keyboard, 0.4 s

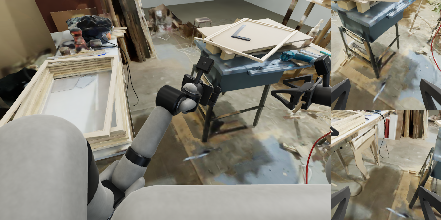R 391 355 438, -62 32 72, 76 1 65, 89. L 148 385 478, 58 41 70, 77 -1 -64, 89. Base. Camera 498, -1 73 69, 100 1 0

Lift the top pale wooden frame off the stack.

B 14 -13 0.3
